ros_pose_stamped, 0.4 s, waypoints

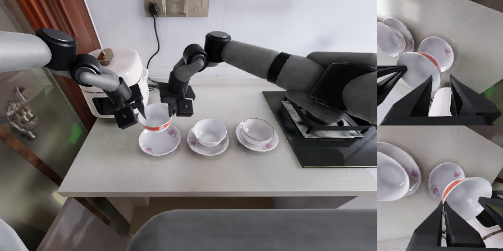R 477 118 135, -7 26 -96, -24 93 27, 3. L 446 218 142, 10 -24 -97, -34 91 -26, 38. Base. Camera 64 62 499, 70 0 -71, 0 -100 0
right_pose: {position: {x: 0.4770, y: 0.1182, z: 0.1346}, orientation: {x: 0.126, y: -0.983, z: -0.133, w: 0.018}}
right_gripper: {position: 0.0027}
left_pose: {position: {x: 0.4460, y: 0.2180, z: 0.1419}, orientation: {x: -0.177, y: 0.976, z: -0.126, w: 0.027}}
left_gripper: {position: 0.0383}
base: {forward: 0.0000, left: 0.0000, turn_left: 0.000}

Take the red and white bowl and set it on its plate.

right_pose: {position: {x: 0.4762, y: 0.1190, z: 0.1349}, orientation: {x: 0.126, y: -0.983, z: -0.134, w: 0.019}}
right_gripper: {position: 0.0000}
left_pose: {position: {x: 0.4467, y: 0.2153, z: 0.1384}, orientation: {x: -0.175, y: 0.976, z: -0.129, w: 0.028}}
left_gripper: {position: 0.0000}
